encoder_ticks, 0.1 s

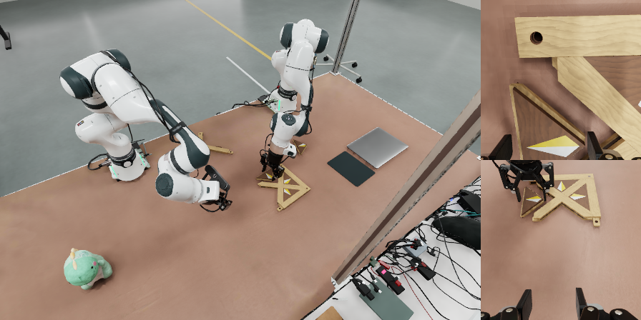R joints 12 12 5 -122 51 130 -114, 523 -237 191, -7 61 -79, 100 10 -1, 48. L joints -34 32 -12 -124 -8 166 -132, 410 81 14, 3 -23 -97, 99 10 0, 75. Camera 1061 -512 1104, -56 36 -75, 53 85 1
2188,2186,2102,655,2626,3531,750,48,1659,2408,1907,636,1953,3931,550,75

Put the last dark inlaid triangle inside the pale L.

2188,2186,2102,655,2626,3531,750,48,1663,2349,1903,623,1948,3889,548,76
